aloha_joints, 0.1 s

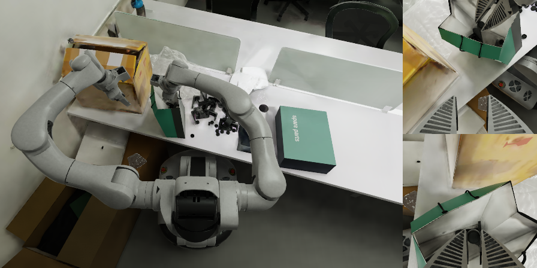R joints 17 5 -97 -60 72 -65 19, 603 187 215, 33 26 -91, 93 -28 25, 20. L joints -70 68 144 -109 -49 61 -59, 502 357 318, 24 -13 -96, -80 -59 -12, 47. Camera -199 -8 1294, 47 0 -88, 2 -100 2
[-1.219, 1.195, 2.512, -1.895, -0.848, 1.073, -1.027, 0.39, 0.302, 0.093, -1.689, -1.048, 1.258, -1.142, 0.327, 0.17]

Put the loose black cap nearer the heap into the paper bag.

[-1.219, 1.195, 2.512, -1.895, -0.848, 1.073, -1.027, 0.40, 0.279, 0.121, -1.713, -0.999, 1.246, -1.104, 0.342, 0.00]
